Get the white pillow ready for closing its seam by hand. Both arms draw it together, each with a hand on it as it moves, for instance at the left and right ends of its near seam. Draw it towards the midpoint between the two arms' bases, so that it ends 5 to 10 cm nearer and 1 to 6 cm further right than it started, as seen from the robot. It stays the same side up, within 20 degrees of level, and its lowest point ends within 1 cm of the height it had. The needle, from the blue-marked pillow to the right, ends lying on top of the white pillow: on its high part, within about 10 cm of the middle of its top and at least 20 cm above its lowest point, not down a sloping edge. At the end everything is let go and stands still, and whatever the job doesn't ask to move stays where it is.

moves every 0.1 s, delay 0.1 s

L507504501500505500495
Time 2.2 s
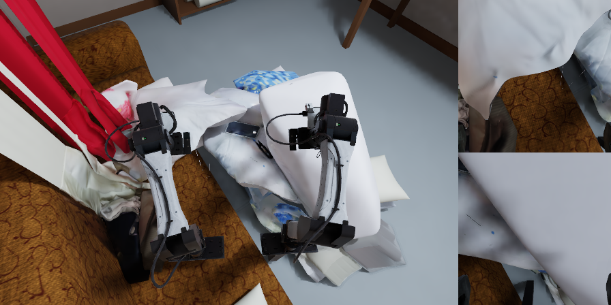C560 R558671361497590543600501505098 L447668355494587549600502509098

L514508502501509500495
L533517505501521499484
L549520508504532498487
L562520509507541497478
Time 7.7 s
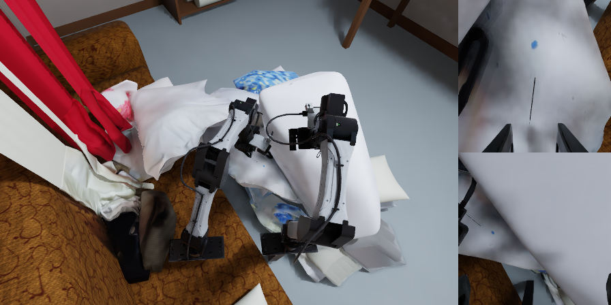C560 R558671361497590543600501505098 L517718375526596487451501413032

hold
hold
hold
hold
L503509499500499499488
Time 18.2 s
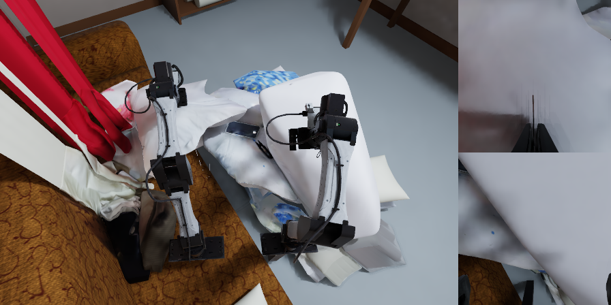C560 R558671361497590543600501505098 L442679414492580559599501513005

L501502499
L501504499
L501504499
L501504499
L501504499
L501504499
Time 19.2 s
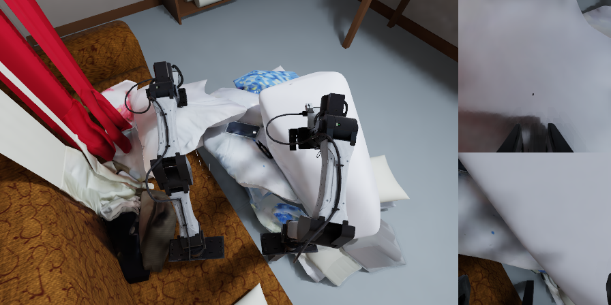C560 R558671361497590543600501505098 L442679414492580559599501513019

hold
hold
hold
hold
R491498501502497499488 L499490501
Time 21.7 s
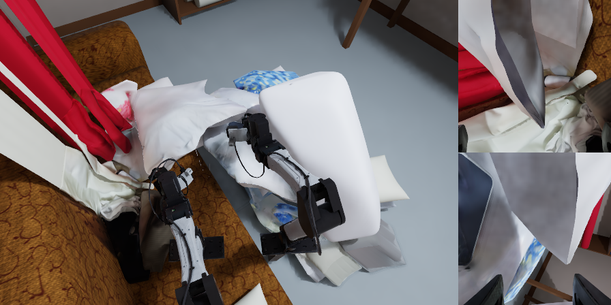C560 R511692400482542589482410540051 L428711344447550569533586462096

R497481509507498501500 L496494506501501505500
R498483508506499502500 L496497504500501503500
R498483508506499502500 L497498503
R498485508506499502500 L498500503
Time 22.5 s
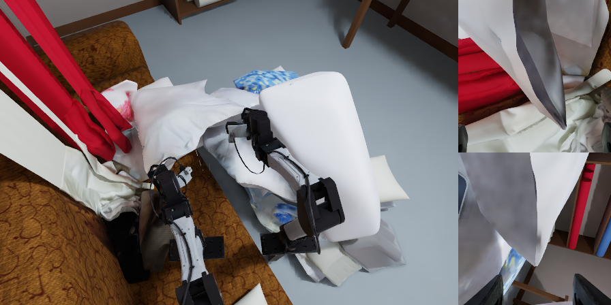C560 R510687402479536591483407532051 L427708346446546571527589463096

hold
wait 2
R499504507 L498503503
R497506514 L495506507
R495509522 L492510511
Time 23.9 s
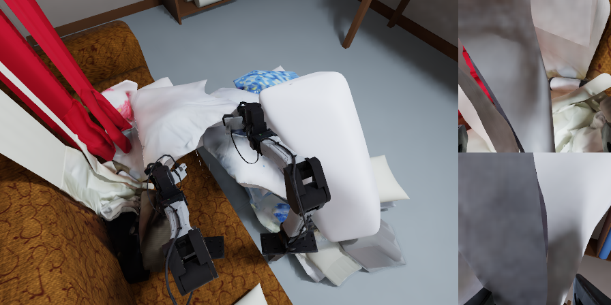C560 R507693416480537591483407533051 L419719353445549567530587461096

R499500502501500501492 L498501509503502501500
R499500501500500501484 L500499506503502500492
R499500501500500500484 L502499504502502500492
R499501501500500500484 L503500502501502500484
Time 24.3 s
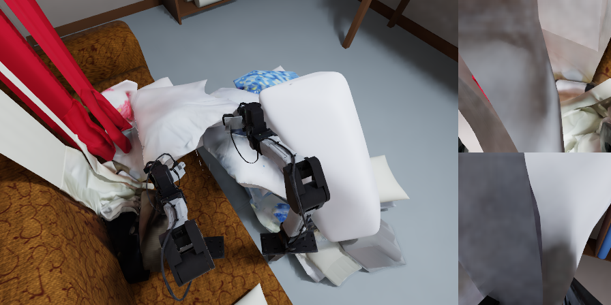C560 R506692416479536591483407533034 L418719355444547568529588463091

R499501501500500500484 L503501501500502499484
R499500500500500500484 L503503501500502499484
R499499500500500500486 L503503501500502499484
R499499500500500500486 L503503501499502499484
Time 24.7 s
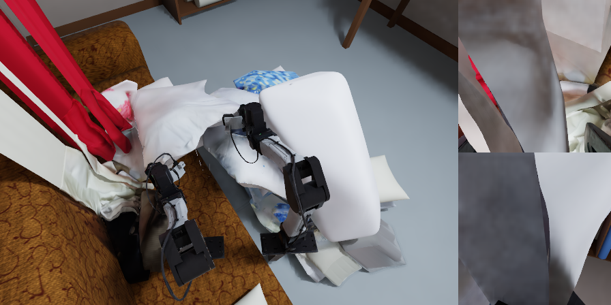C560 R506693416479536591483407533022 L418719356444546569528589464068

R499499500500500500492 L502502500499501500484
R499499500500500500492 L501502500499501500484
R499499500500500500492 L501502499499500500484
L501502499499500500484
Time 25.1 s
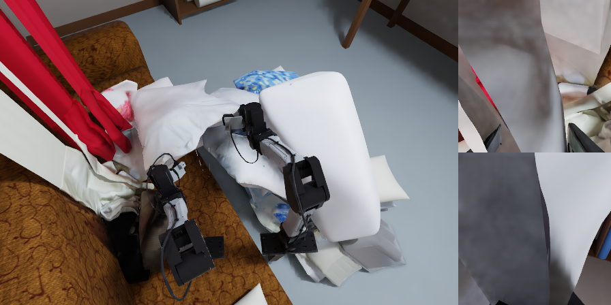C560 R506693416479536591483407533022 L418719356445546570528589463043

L501502499499500499484
L501503499499500499484
L501504498498500499484
L502505498498500499484
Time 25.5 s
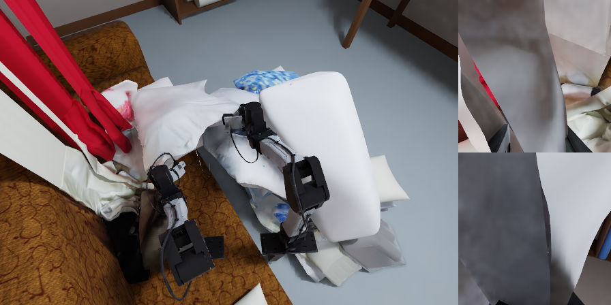C560 R506692416479536591483407533022 L418718356445544571527590465035

L502506497497500498492
L502506497497500498492
L502506497497500498492
L502506498497500498490
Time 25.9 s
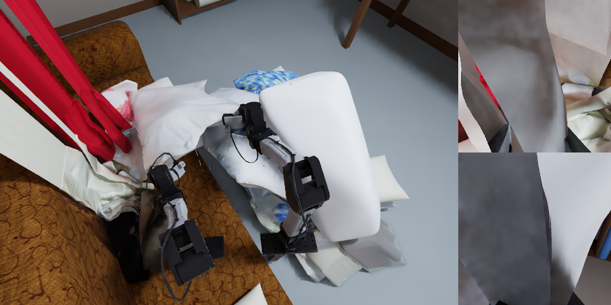C560 R506692416479536591483407533022 L418718356445544571527590465034

L502506498497500498490
L501505498
L501505498
L501505498
L501504498
L501504498
L501504498
L501505498
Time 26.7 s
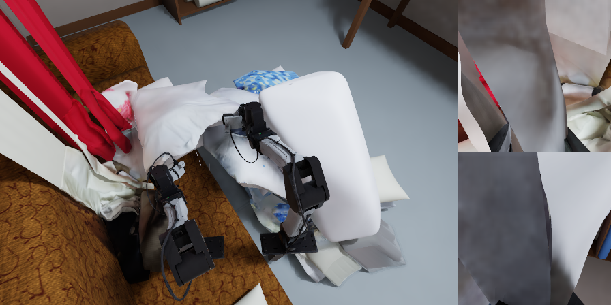C560 R506692416479536591483407533022 L418718356445544571527590465034

L501505498
L501505498
L502505498
R500496501499500500490 L501498499
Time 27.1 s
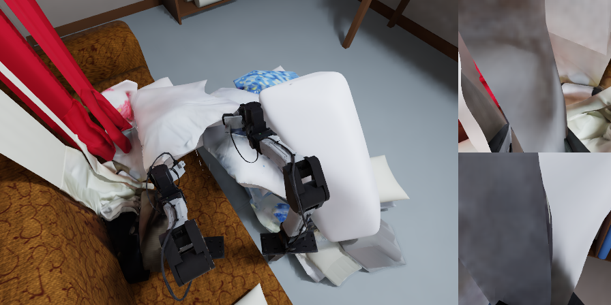C560 R506692416479536591483407533022 L418718357445544570527590465034

R500491504497500500490 L501491500496500499490
R502487502497500500490 L503486498496500499490
R504486499496500500490 L505485495496500499490
R508489493497500500490 L509491488497499499490
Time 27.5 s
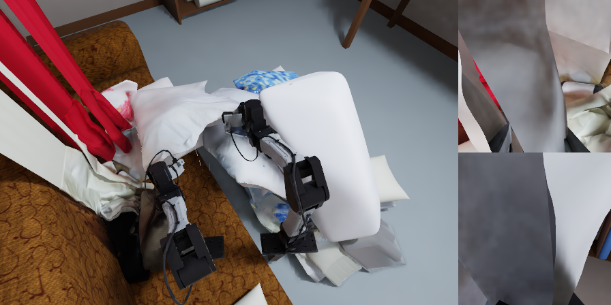C560 R506690417480537591483408534022 L418714357445547569528588462034

R512490486 L512495483
R515492480 L514499479
R517495475 L515502478
R518496474 L516505477
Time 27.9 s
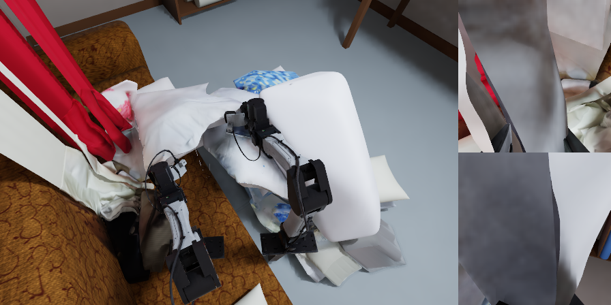C560 R509688415480538590482408535022 L422711353446548569529588461033

R518497474 L516507477
R516498475 L514509479
R515500476 L512510481
R512504480 L509515485500499501490
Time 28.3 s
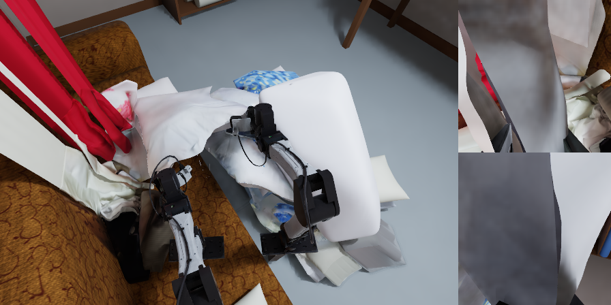C560 R514688409480538590482408535021 L427710346446548569529588462033

R509507482500500501490 L506517488
R507512485501499502490 L503522492502499502490
R505515486 L502525494502500502490
R504515488501499502490 L501525496502500502490
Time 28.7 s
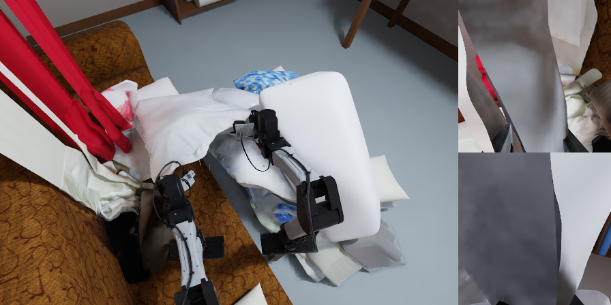C560 R517690405480536591482407533021 L429713343445546570528589464032

R504515488501500502490 L500524496502500502490
R504512490 L500519497
R503509492 L500515498
R503507493497500501490 L500511498
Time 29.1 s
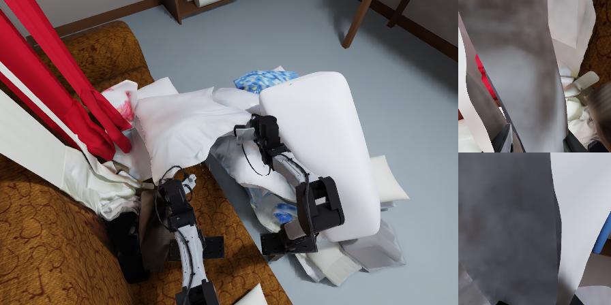C560 R517692404479532592483406529021 L430717342445543571528590467032

R503506493497500501490 L500511498
R503507493497500501490 L500510498
R503507493497500501490 L500510498
R503506494497500501490 L500509498
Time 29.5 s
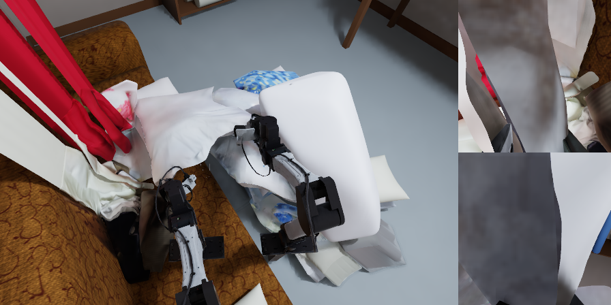C560 R517693403479532592483406529021 L430718342445543571528590467032

R503506494496500501490 L500508498
R503506494496500501490 L500508498
R503506494496500501490 L500508499
R503506495496500501490 L500507499
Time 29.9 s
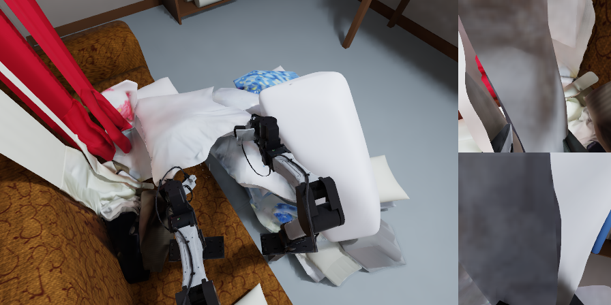C560 R517693403479532592483406528021 L429718342445543572528590468032

R503506495496500501490 L500507499
R503506495496500501490 L500507499
R503506495496500501490 L500506499
R503506495496500501490 L500506499
R503506495496500501490 L500506499
R503506495496501501490 L500506499
R503506495496501501490 L500506499
R503506495496501501490 L500506499
R503506495496501501490 L500506499
R503506495496501501490 L500506499
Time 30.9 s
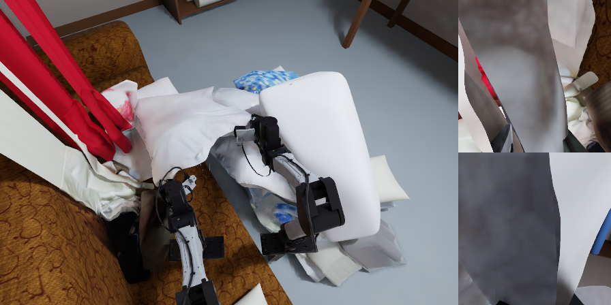C560 R517693403478532592483406528021 L429718342444542572527591468032

R503506495496501501490 L500506499
R504506495496501501490 L500505499
R504506496496501501505 L500505499498500501505
R503506496496501501500 L500505499
R503505496496501501514 L500505499498500501509
R503505495496501501500 L501504499
R503504496497501500500 L501504499498500500514
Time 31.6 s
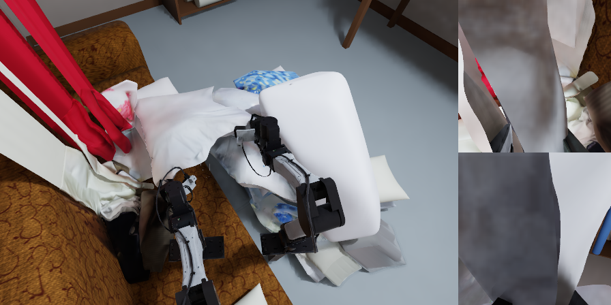C560 R518693402478533592484406530029 L429719342444542572527591468033

R500501501499500500491 L500503499
R499501503 L499498501
R498498504 L496478509509500503496
R497494505503499500512 L496473511511500504504
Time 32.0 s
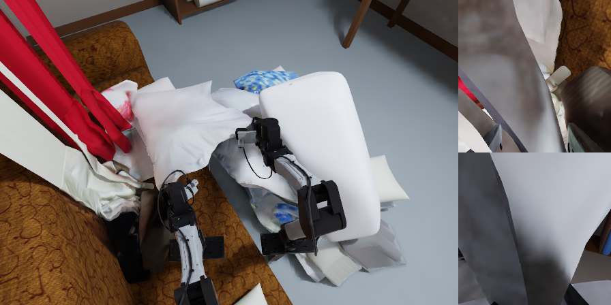C560 R519695401479537591484407534026 L431726339447553566530585456046

R497493505503499500512 L496473511511500504500
R498493504503499500529 L497474511511500503540
R498493503503500500523 L497475510510500503540
R499492499503500500512 L500474508510500503532
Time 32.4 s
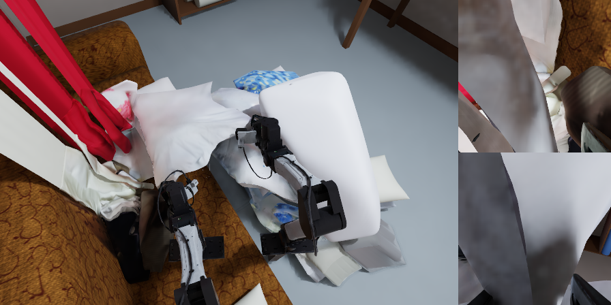C560 R519695401479537591484407534053 L431726339447553566530585457077

R500491495 L503473505509499503512
R501489488 L508476500507499502505
R502487481 L510481494503498501500
R502489476 L510486488501497499500
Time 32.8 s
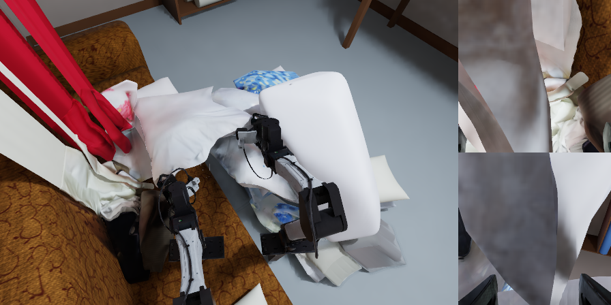C560 R519693399479535591485406532059 L433719341447545572525589463098

R503493474 L510489485499495499500
R503499474 L509491484499495499500
R502503475496500498500 L509493484498494499500
R501505479496500498500 L504495484498493499500
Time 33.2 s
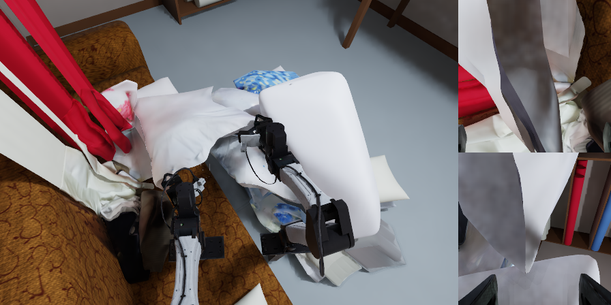C560 R521687393478531593486405528059 L439714339449543574524590464098

R501507483496501498500 L501494486499493499500
R500509488496501498500 L496496489500492499500
R500510492496501498500 L494497492501493499500
R501509495497501498500 L494497495501494499500
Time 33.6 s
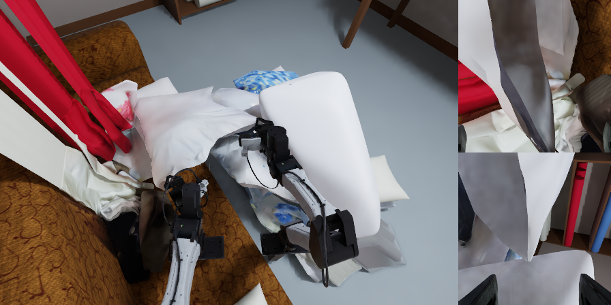C560 R521686388477532592485405529059 L441713336448545572525589463098

R501508496497501498500 L495496496501496499500
R501508496497501499500 L496496497502496500500
R501507496498501499500 L497495498502497500500
R501506497 L497496499502497500500
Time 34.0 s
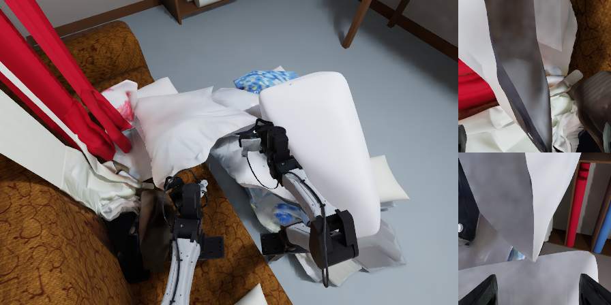C560 R521687388477533592485406530059 L441714336447546571526589462098

R500503498 L498497499
L499498500
hold
hold
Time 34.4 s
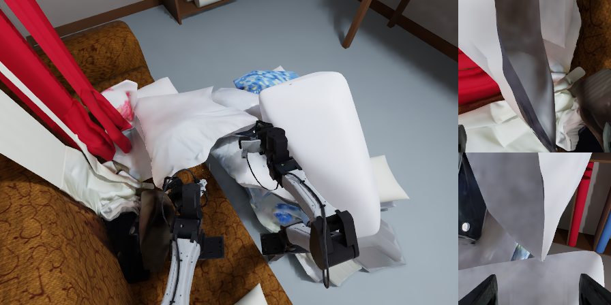C560 R521689387478534591484406532059 L440713335444544570527590465098

hold
hold
hold
hold
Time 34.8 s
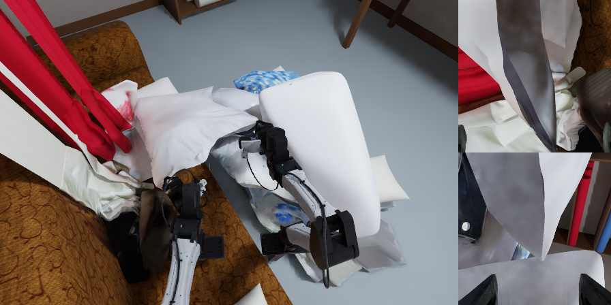C560 R521689387479534591484406532059 L440713335444544570527590465098

hold
hold
hold
hold
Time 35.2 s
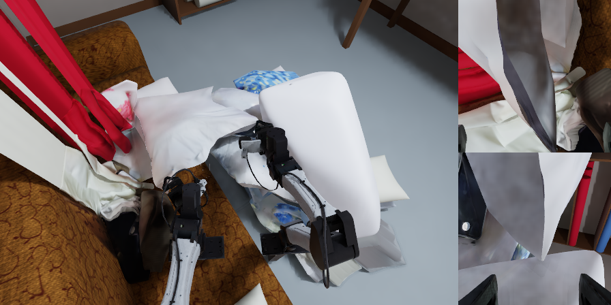C560 R521689387479534591484406532059 L440713335444544570527590465098

hold
hold
hold
hold
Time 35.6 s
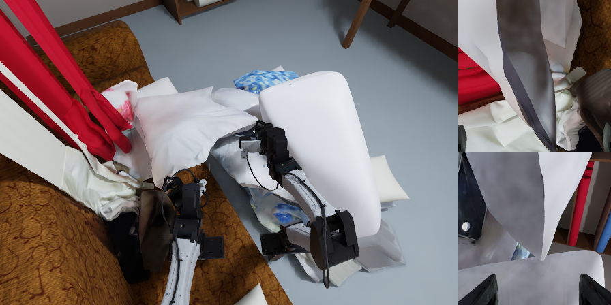C560 R521689387479534591484406532059 L440713335444544570527590465098

done
